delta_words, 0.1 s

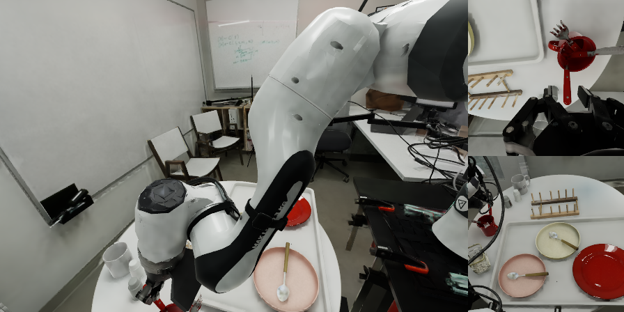R -220 494 285, -28 95 16, -39 3 -92, 52. Camera 670, -3 44 90, 100 7 0

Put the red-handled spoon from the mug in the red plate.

R left 16 up 13 near 14 tipaway 1 cw 3 tipleft 6 close 1
